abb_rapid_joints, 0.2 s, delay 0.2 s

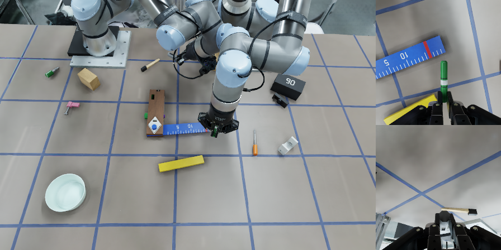R joints 140 -68 104 -85 -90 -1, 135 0 85, -45 -50 -74, 78 -63 -4, 18. L joints -102 -107 -106 -55 91 183, 518 125 116, 3 -1 -100, 26 97 0, 10. Camera 891 -2 803, -51 5 -86, 1 100 5
T_ROB_R: MoveAbsJ [140.2,-68.0,104.4,-85.1,-90.1,-0.9], vmax, fine, tool0;
T_ROB_R: g_MoveTo 17.8;
T_ROB_L: MoveAbsJ [-102.2,-107.0,-106.3,-55.0,90.6,183.4], vmax, fine, tool0;
T_ROB_L: g_MoveTo 10.1;

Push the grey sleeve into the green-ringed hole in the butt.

T_ROB_R: MoveAbsJ [145.3,-74.7,110.2,-98.7,-103.1,-29.2], vmax, fine, tool0;
T_ROB_R: g_MoveTo 0.0;
T_ROB_L: g_MoveTo 0.3;
